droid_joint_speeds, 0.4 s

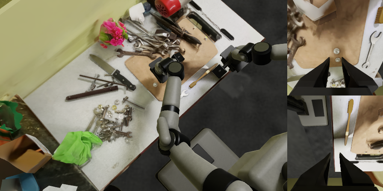R joints -40 88 -57 -135 -7 38 -59, 332 -279 123, 0 0 -100, 100 -2 0, 24. L joints -46 -3 -60 -63 -34 44 -74, 512 -54 50, 1 -2 -100, -99 12 -1, 34. Camera 240 294 1238, 21 -19 -96, -67 -74 0

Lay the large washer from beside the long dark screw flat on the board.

[0.00, 0.00, 0.00, 0.00, 0.00, 0.00, 0.00, 0.72, -0.06, 0.60, 0.15, -0.15, 0.14, -0.45, 0.03, 0.61]
